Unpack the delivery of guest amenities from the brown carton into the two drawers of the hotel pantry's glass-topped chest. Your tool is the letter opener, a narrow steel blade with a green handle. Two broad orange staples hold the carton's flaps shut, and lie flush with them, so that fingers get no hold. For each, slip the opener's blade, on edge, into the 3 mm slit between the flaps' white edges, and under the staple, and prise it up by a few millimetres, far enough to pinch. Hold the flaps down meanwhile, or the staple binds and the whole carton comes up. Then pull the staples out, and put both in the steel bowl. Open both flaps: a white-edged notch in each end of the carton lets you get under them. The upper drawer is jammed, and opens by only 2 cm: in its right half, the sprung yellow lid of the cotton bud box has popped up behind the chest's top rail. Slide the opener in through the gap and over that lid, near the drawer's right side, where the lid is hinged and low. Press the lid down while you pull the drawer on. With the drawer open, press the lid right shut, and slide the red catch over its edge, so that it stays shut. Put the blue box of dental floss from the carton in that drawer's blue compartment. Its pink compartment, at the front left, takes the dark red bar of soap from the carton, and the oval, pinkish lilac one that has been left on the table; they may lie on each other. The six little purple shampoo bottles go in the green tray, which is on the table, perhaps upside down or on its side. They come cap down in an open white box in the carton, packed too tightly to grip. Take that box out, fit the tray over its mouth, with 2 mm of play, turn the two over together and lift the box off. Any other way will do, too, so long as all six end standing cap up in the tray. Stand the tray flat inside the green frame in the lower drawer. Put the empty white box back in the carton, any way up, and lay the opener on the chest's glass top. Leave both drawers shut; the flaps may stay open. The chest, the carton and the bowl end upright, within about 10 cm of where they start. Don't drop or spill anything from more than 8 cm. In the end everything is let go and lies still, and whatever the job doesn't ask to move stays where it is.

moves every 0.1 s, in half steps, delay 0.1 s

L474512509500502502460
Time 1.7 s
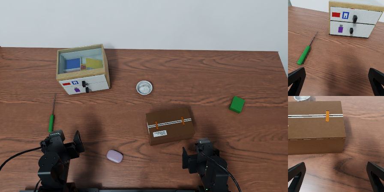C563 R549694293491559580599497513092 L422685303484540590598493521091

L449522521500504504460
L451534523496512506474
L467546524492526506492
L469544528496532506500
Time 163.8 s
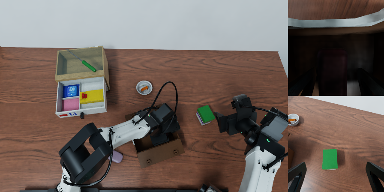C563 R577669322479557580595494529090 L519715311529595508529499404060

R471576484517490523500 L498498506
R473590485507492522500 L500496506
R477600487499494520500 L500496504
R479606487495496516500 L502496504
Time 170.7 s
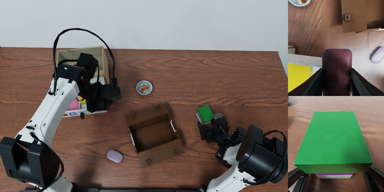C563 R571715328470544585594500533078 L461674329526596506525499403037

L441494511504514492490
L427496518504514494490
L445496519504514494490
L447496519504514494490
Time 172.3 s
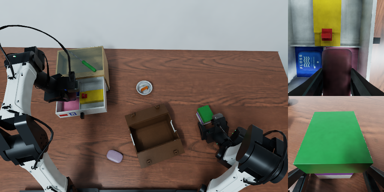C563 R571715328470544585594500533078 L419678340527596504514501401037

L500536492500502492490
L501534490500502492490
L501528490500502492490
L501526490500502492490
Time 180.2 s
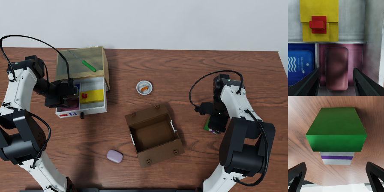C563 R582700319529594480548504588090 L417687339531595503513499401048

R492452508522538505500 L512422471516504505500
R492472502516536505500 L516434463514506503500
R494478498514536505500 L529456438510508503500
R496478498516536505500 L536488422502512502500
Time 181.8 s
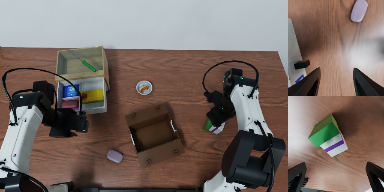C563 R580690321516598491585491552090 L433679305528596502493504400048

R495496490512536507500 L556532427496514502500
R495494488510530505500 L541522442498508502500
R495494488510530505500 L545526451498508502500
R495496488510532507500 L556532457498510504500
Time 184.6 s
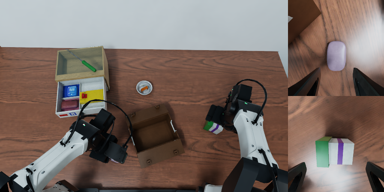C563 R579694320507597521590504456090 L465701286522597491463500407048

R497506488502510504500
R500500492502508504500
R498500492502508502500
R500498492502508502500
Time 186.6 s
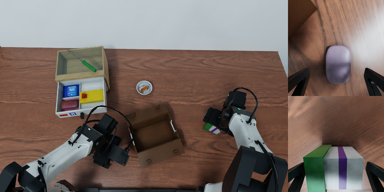C563 R579705322507597525587507452090 L467711286523597493461502408079

R496520496492496500500 L498528496
R496518496492496500500 L496522494494502502500
R496518496492496500500 L498520494
R496518496494496500500 L498520496
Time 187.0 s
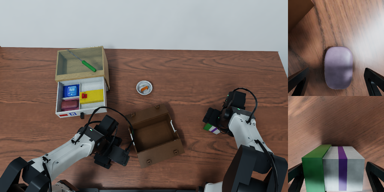C563 R579706322506597525587507452090 L467713287522597493461502408079

R498512498494496500500 L498524496
R500506498 L498520494494502502500
L498516494494502502500
L498512494
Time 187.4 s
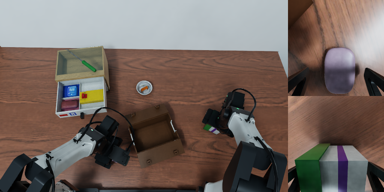C563 R579708322506597522588506452090 L467715287522597493461502408079

L498510494
L498508494
L498508494
L498506496
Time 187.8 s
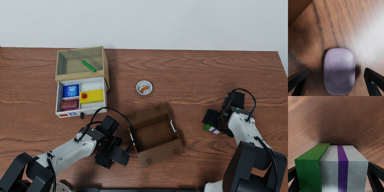C563 R579708322505597522588506453090 L467716287522597492461501408079

R500498504 L500504498
R500498504
R500496504
R502496504
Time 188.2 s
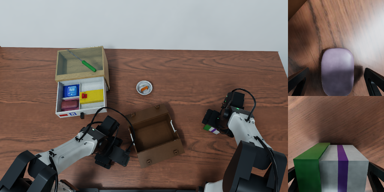C563 R579708321505598522588506453090 L466717286521597490460500408079

R502496504
R500496504
R500496504
hold
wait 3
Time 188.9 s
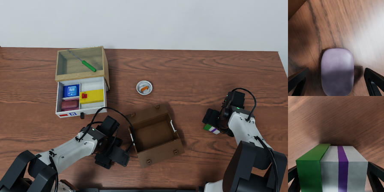C563 R579708322505597522588506453090 L466717286521597490460500408079

R500500500500502500460 L502498500500500500460
R500500500500502500460 L500498500500500500460
R500500500500502500460 L500498500500500500460
R500500500502502500460 L500498500500498500460
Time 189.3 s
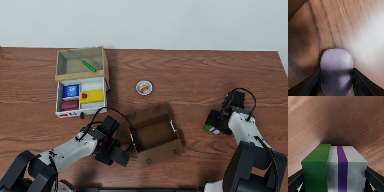C563 R579708322505597522588506453064 L466717286521597490460500408044

R500500500502500500460 L500498500500500500460
R500500500500500500460 L500498500500500500460
R500474500 L500466500
R500448502502498498490 L500432500
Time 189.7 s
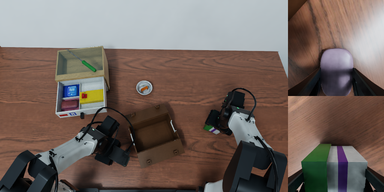C563 R579708322505598521588506453064 L466717286521597489460498408043

R499442514507490488490 L499406514508496496490
R502440532517482477490 L500396534516494491490
R502446530515478473490 L494408530514494493490
R506458528512476469490 L472424532512490495490
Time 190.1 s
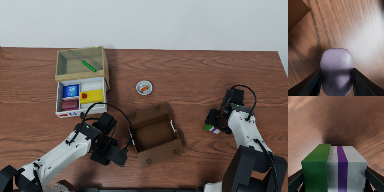C563 R578704321507598520589503455064 L465706284520597487461496408043

R508464530514474467490 L452434533512486495490
R508466530514474467490 L438438533512482495490
R507474516511480475490 L457452528514490495490
R507480510507480476490 L458454532514492497490
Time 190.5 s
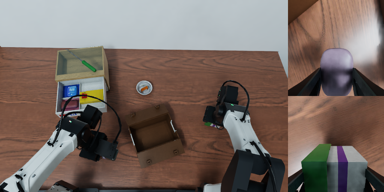C563 R577700326517595527594493467064 L456696287521597491472497404043

R504484508507478474490 L448452535512490497490
R500488508506476470490 L434444544512484497490
R502490502505480476490 L454456537512492497490
R504488502505482474490 L458458542512494499490
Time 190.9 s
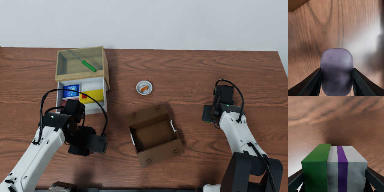C563 R576699329523592532596485475064 L448691290523597494480498402043

R504486504504480472490 L453458551510492499490
R502484508506476470490 L443456563508486500490
R504486502505482476490 L458468546506492500490
R506486500505482474490 L463470548506492500490
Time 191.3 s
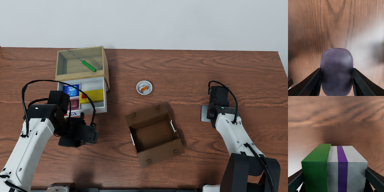C563 R575698331529588537595475485064 L439685299523597500488502401043

R504486504504480472490 L461466556506490500490
R502484508506476470490 L454460573508488500490
R504486502505482476490 L467470554506492500490
R504486500503482474490 L469472556504492500490
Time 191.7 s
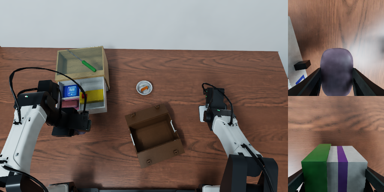C563 R575698333534584542594466492064 L434681306523597502494503400043

R504484504504480472490 L467470562504490500490
R502482508506478468490 L460466578506486500490
R504484500503482474490 L469472556504490500490
R504484500503482474490 L469474556504488500490
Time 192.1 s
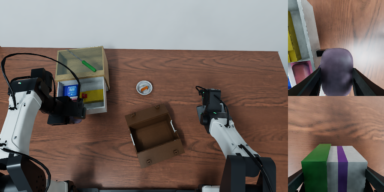C563 R574698336538579548590456501064 L428677317523597505499505400043

R504484504506482472490 L467470562504486500490
R502482508506478468490 L460468578504484500490
R504486498503484474490 L469476556502486500490
R504484500502482472490 L469490558500484500490
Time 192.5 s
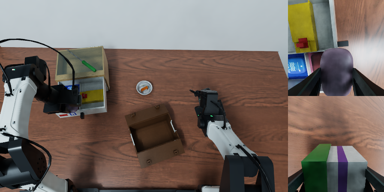C563 R573697338541573554584446508064 L424674328523597507503506400043

R502482504504480470490 L465498564496482498490
R500482506504478468490 L462502570494482498490
R500484506504474464490 L470532542492484498490
R500486508504472460490 L479556517494490500490
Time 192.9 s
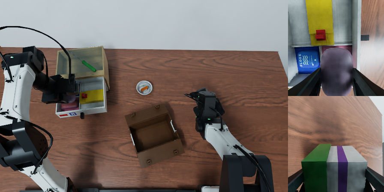C563 R573696340544566561576437514064 L420675337524597505509502400043

R500490502500478466490 L486548503494492500490
R500496502498476462490 L488554493492494500490
R498498506500472460490 L486558495496494500490
R497502510499468454490 L486558493496494500490
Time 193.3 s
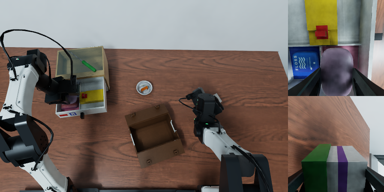C563 R572693343544557570566427518064 L419681339524597504510501401043

R494512508495466452490 L487550491494494500490
R492518508495464450490 L490530493496494500490
R489518511495462450490 L490518495496494500490
R488540509494466454490 L490512495496494500490
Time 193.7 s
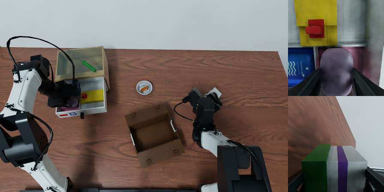C563 R571692348542540581543412521064 L418688338524597504511501401043

R488556505492468460490 L490510497496494500490
R494556496488478471490 L490510497496494500490
R497552490487486481490 L490510497496494500490
R502536492493492488490 L492508496
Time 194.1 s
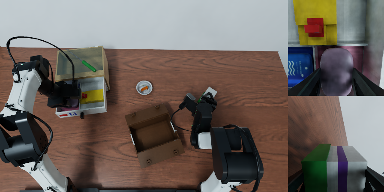C563 R569698350537534586524407526064 L418688338524597503512500401043

R504532492496496492490 L496506496
R505534488496498494490 L498504498
R505524488 L498504498
R505520488
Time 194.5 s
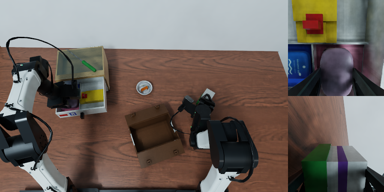C563 R569703350536534587521406528064 L417689338524597503513499401043

R505518490
R505520490
R505524488
R505520490
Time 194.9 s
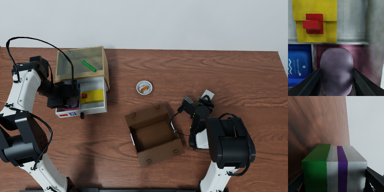C563 R569705350536534587521406528064 L417689338524597503513499401043

R505514490
R505508490
R505502490
R505502490
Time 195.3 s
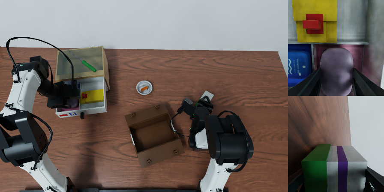C563 R569707350536534587521406528064 L417689338524597503513499401043

R504504492
R502502494
hold
hold
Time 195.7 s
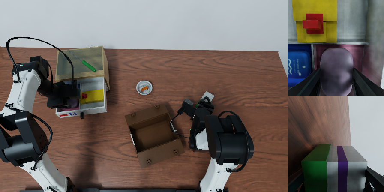C563 R569707349536534587520406529064 L417689338524597503514499401043

hold
hold
R500502500500500500514 L500502498500500502514
R500502500500500500513 L500502498500500502511
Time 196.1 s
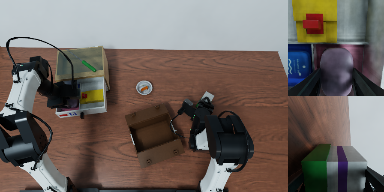C563 R569707349536534587520406529064 L417689338524597503514499401043

R500502500500500500511 L500502498500500502509
R500504498 L500490504
R500504498 L502490506
L502490506
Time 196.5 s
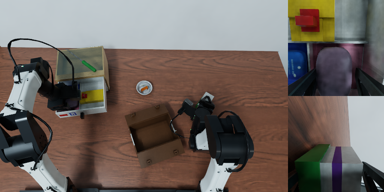C563 R569707349536533587519406528075 L417691337523597502514498401054

R495504488 L502466506
R493504476 L502442506
R488502473 L501416510508502500500
R485496475 L499404514512502501500
R487490483 L499414512512502501500
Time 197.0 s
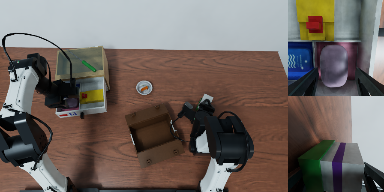C563 R569709345536535586519407530075 L417685337523597501514498401054

R485488479 L506432494520488499500
R483488473 L513446473524476495500
R480480469 L521458449525462489500
R480470467 L529466440525456485500
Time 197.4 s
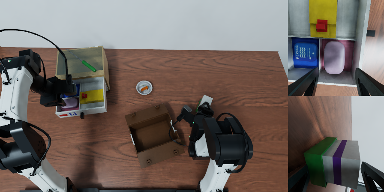C563 R567709341536535586518407530075 L417676335522597510520506402054

R484442467504504506500 L533482436519452481500
R490418468506508508500 L535494436515450477500
R495422482512508507500 L528494456511464481500
R509430481517518517500 L528496458511462481500
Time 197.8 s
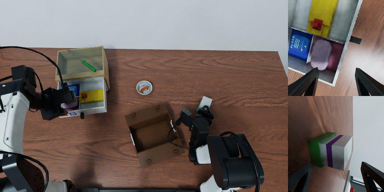C563 R565702335536537585519407532075 L420675326523594526543514411054

R524456469510528528500 L528500458515460481500
R534450464516536535500 L529502450515452479500
R540442468522540539500 L530498454517450477500
R546448467520542541500 L530502462517448477500
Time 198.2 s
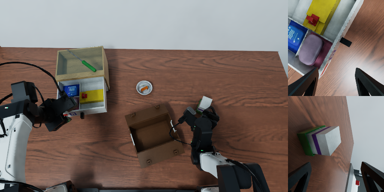C563 R568696330541541582533410528075 L423676319521590538561518423054

R549446471522544543500 L530506468515448475500
R547436479526544543500 L529508476513448475500
R545428486530544540500 L529510482513448477500
R545428484530544540500 L526512491511448477500
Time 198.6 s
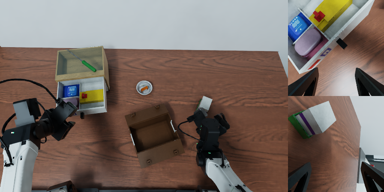C563 R575693322549549572554418518075 L426677315518583553581519444054

R545430482528544541500 L520514495511446479500
R543430482528542541500 L516516503511444479500
R541428486530540540500 L512518505511444479500
R537430486530540540500 L509518510511442481500
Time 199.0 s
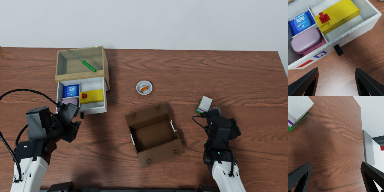C563 R583688316556555562570429500075 L430679316511576563593514466054

R535432484528538541500 L505520512511440481500
R535432484528538539500 L503522514513440483500
R537432484528538539500 L499526514513438483500
R535432484528538539500 L493544520511446485500
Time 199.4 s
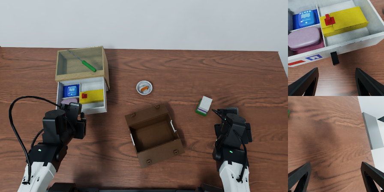C563 R591682311557563553580444480075 L434683319502571570599506491054

R535434482526536539500 L487562525509454489500
R533436482526536537500 L483554527504468496500
R533438482526536537500 L484534529502482500500
R533444482524534537500 L487508547508490502500
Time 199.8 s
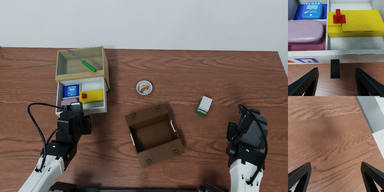C563 R598675305556570544582461458075 L433691325492567574599500511054

R533446482522534537500 L487502557510496503500
R531446484522534537500 L484496573510496503500
R531444484522534537500 L485486585514498505500
R533444482522534535500 L487474599518502505500
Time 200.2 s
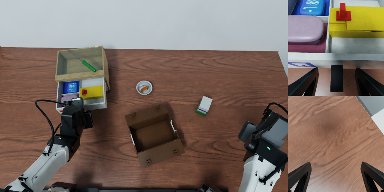C563 R605670299550579537577480440075 L432695334489566575599499515054

R533444482522534535500 L487472601518504505500
R520454495519522523500 L488472603518504505500
R506466508515510511500 L488472603518504507500
R495474510510502503500 L489472593516504507500
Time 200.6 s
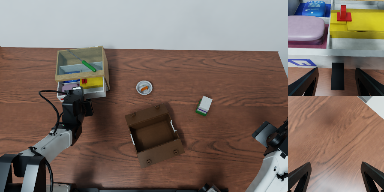C563 R611666295543584534568495426075 L429695348489560579599499515054

R494478508508502502500 L490472581514504505500
R496478506506502500500 L492472569514502505500
R498478506506502500500 L493472562512502505500
R498480504 L493472560512502505500
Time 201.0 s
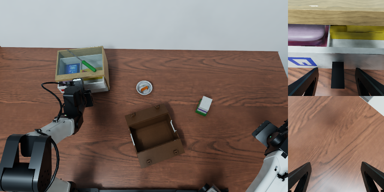C563 R610665295542584535567498426075 L428695359488557581599499515054

R498486504 L493472560512502505500
R498494502 L495472546510504505500
R498496500 L498472532508504506500
L499472524508504504500
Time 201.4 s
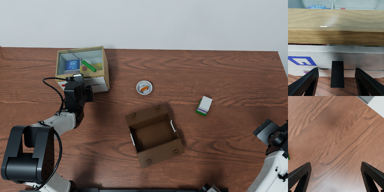C563 R610663296542583536566499425075 L427696364488555582599500515054

L499472524510502503500
L502472496508502504500
L506472468508502504500
L506474468508502504500
L509488453508502504500
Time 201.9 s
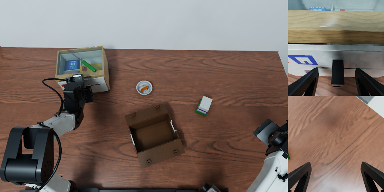C563 R610663296542583536566499425075 L427695364488554583599500515054

L511502453506502504500
L511516445
L508506464
L509504477506500504500
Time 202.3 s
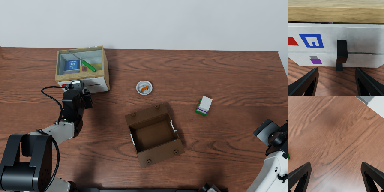C563 R610663296542583536566499425075 L427696357488552584599500515054

L509506485508500504500
L509518483
L507532482498500502500
L507538482
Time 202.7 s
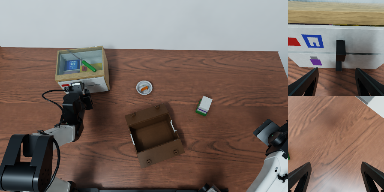C563 R610663296542583536566499425075 L427695356487547588599499515054

L507538482496500502500
L507534482
L509532481496502502500
L509526483
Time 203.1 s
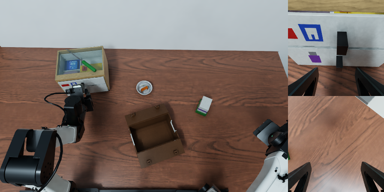C563 R610663296542583536566499425075 L427699356487546588599499515054

L509520483
L507516486
L509514485
L509514485
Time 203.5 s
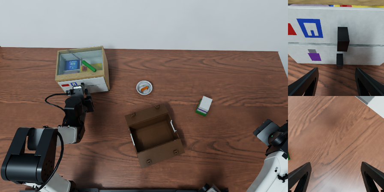C563 R610663296542583536566499425075 L427700355487546588599499515054

L509514485
L505510490
L502506494
hold
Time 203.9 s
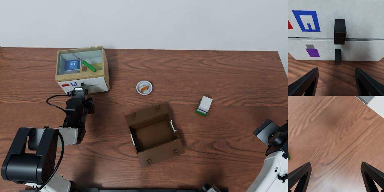C563 R610663296542583536566499425075 L428701354488547587599499514054

hold
hold
hold
L501506512500500502486
